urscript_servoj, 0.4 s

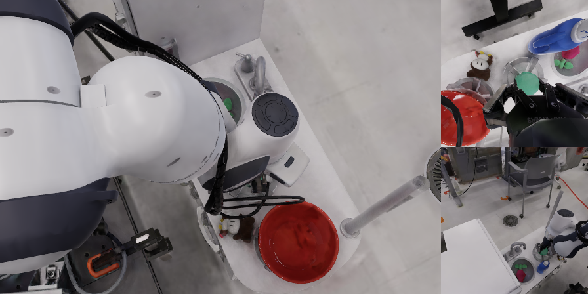R joints -13 83 10 -83 -19 164 23, 584 0 45, -2 9 -100, 26 96 8, 56. Camera 415 -243 981, 13 31 -94, 92 -38 0
servoj([-0.2260, 1.4405, 0.1672, -1.4536, -0.3369, 2.8543, 0.3933])
rq_move(94)

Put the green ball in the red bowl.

servoj([-0.2239, 1.4482, 0.1642, -1.4445, -0.3367, 2.8666, 0.3887])
rq_move(210)
